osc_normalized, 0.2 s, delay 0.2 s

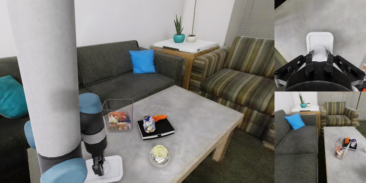R 471 24 60, 0 0 -100, 64 77 0, 46. Camera 309 -323 569, 65 59 -47, 66 -75 -2

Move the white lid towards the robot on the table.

[0.000, -0.003, 0.000, 0.000, 0.000, 0.000, -0.52]
